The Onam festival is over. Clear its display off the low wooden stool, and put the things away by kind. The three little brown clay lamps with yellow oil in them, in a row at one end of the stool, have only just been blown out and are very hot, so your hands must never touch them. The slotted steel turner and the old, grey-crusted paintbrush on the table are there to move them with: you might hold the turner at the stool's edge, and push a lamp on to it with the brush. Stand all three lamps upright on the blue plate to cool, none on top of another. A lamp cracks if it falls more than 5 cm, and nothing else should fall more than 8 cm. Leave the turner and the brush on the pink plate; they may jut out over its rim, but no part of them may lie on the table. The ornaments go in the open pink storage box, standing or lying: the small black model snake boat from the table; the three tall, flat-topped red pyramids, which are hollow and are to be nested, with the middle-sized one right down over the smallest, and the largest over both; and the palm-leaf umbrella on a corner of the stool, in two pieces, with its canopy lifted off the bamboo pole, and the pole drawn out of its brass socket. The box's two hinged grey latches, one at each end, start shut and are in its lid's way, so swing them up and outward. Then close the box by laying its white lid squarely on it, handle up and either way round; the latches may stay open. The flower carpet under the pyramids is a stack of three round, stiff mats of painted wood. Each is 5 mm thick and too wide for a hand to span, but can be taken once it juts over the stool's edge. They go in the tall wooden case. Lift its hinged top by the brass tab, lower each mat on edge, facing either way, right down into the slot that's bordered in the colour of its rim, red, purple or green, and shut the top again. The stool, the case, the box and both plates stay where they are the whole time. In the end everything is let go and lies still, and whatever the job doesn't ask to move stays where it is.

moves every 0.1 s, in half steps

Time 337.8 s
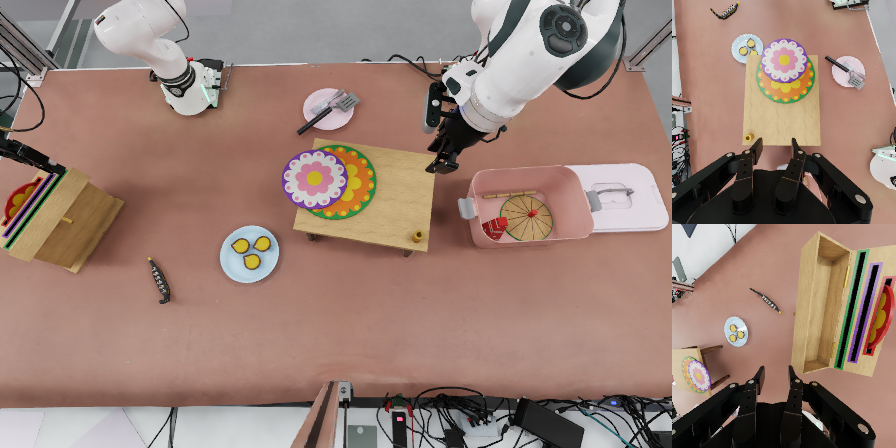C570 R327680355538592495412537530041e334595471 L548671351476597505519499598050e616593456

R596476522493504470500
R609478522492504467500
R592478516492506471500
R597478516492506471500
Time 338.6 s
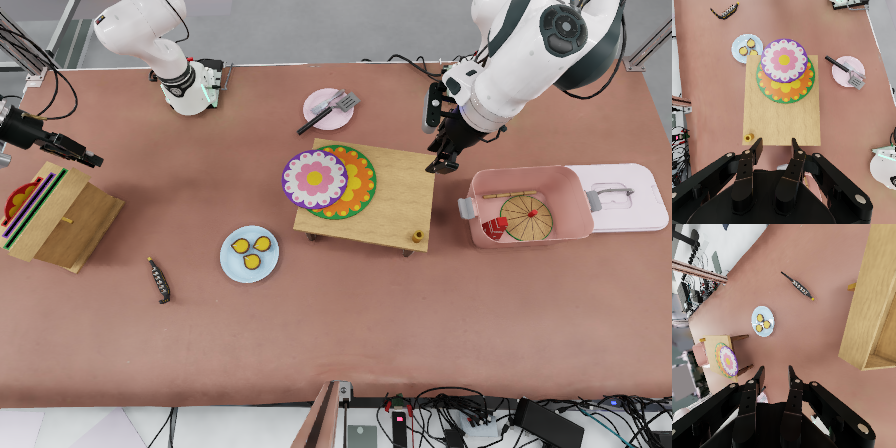C570 R350680360556583492421556525041e327598481 L548671351476597505519499598050e616593456

R598474519493506470500
R608474519492504467500
R589476519493504472500
R591476520493504470500
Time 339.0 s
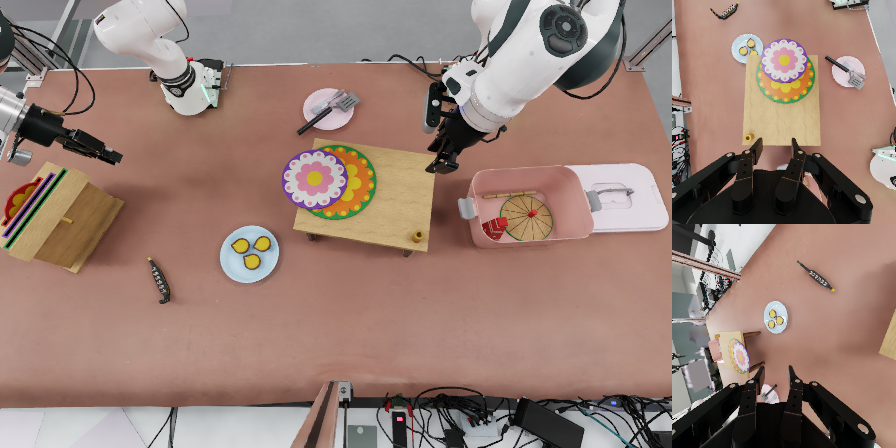C570 R361680361562577490426563524041e326599484 L548671351476597505519499598050e616593456

R596472518491504469500
R608470519490502466500
R590472517492502471500
R593476519493500470500
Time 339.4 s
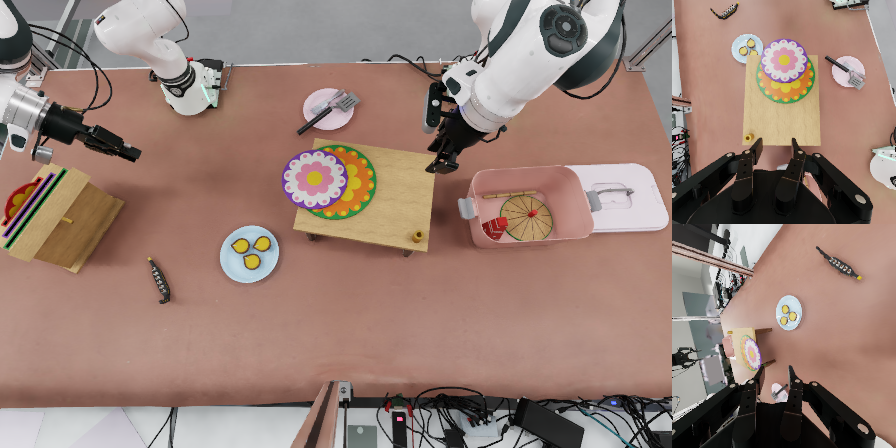C570 R374680364571570488433571522041e323601487 L548671351476597505519499598050e616593456

R596478518492502467500
R607480519491502464500
R582480515492502471500
R581488517493502470500
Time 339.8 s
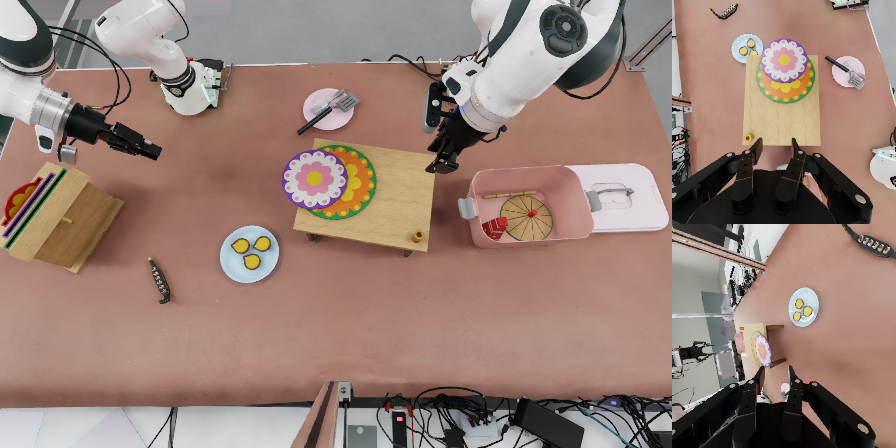C570 R386681366577562487441578519041e319603487 L548671351476597505519499598050e616593456

R583492516492502467500
R590498517491502464500
R593512519490502462500e450528480
R593520519490502462500e445530467
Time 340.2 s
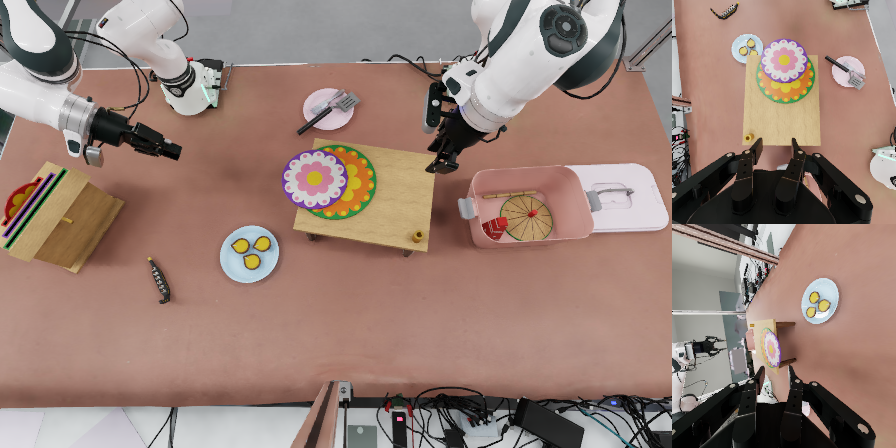C570 R398685368585551485451586514041e315605484 L548671351476597505519499598050e616593456

R588524516492502463500
R582532513492502465500
R579534512493504463500
R576536508493504463500
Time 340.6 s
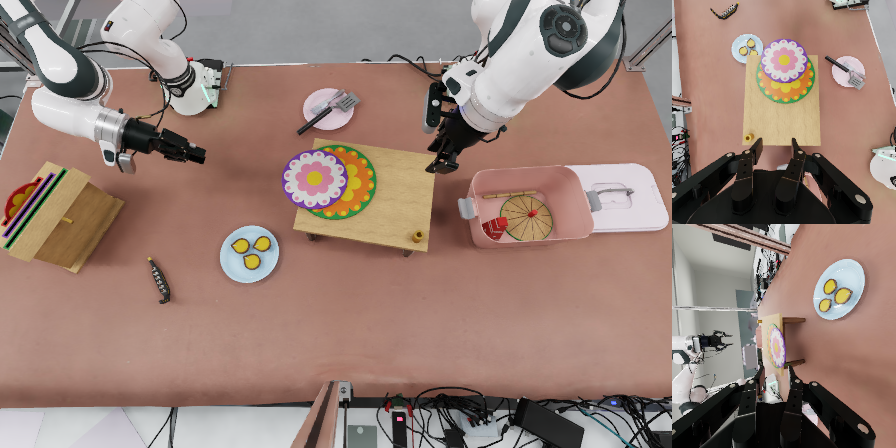C570 R409694371590540485461592510041e308609474 L548671351476597505519499598050e616593456

R557520506495504469500
R556518505495506469500
R557520501494506466500
R564528500493508463500e423604407
